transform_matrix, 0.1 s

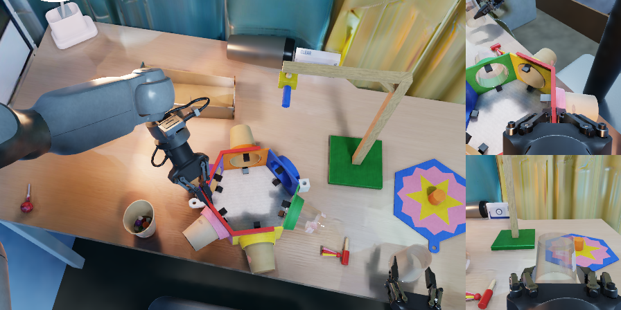R 386 -352 75, 94 0 -35, 0 -100 1, 65. L 429 96 106, -45 -49 -74, -74 67 0, 8. Camera 120 -13 1089, 40 7 -91, 18 -98 0
right matrix: 0.349 0.002 0.937 0.386 0.008 -1.000 -0.001 -0.352 0.937 0.008 -0.349 0.075; gripper: 0.065
left matrix: -0.498 -0.741 -0.450 0.429 -0.553 0.672 -0.494 0.096 0.668 0.003 -0.744 0.106; gripper: 0.008

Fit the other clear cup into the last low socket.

right matrix: 0.414 -0.007 0.910 0.399 -0.024 -1.000 0.004 -0.319 0.910 -0.024 -0.414 0.093; gripper: 0.024
left matrix: -0.451 -0.794 -0.407 0.421 -0.594 0.607 -0.528 0.092 0.666 0.004 -0.746 0.108; gripper: 0.000
